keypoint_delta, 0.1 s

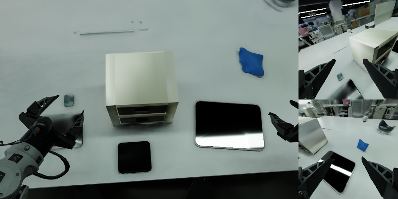R 396 710 263, -36 59 72, 90 3 43, 82. L -206 672 257, 34 39 85, 87 22 -45, 82. Camera 879, 2 93 38, 100 -2 0

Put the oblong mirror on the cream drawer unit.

L535525472504502495501516496
